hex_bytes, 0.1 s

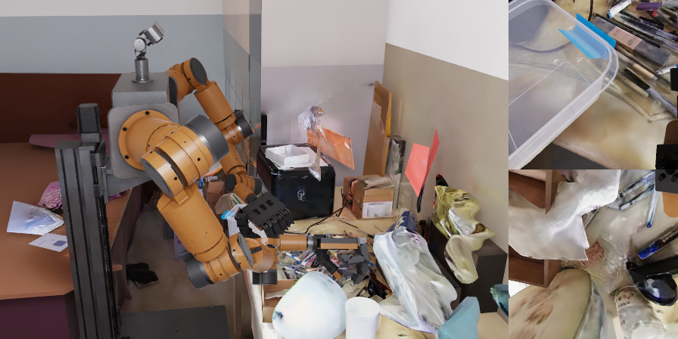R 307 914 1479, 10 97 -22, -87 19 45, 35, tips -96 -77 145, -94 -112 148, -70 -129 147, -37 -90 43, -19 -109 34. L 58 933 1725, 12 98 12, 92 -7 -39, 15, tips -96 83 139, -81 93 141, -56 108 137, -37 90 42, -18 109 36. Camera 984, 0 34 94, 100 0 0

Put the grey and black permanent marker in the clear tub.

800800800800800800C5380080080080080080080080080080080080080080080080F84281E78A8BF816E7F800800800800800800800800800800800800800800800
